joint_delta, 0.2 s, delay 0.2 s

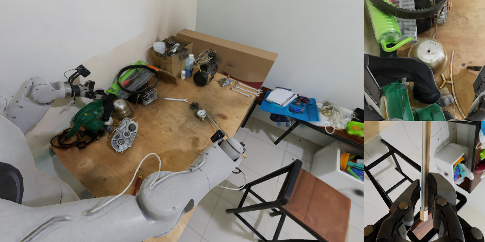R joints -15 -50 -2 -29 -75 -23 6, 639 -528 76, 63 -17 -76, 70 -29 65, 10. L joints 89 -85 -93 -126 77 -7 -63, 460 234 222, 81 -15 -56, -17 -99 1, 121. Camera 190 -482 770, 50 34 -79, 56 -83 0

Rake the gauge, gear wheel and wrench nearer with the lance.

R508517466498450501401490
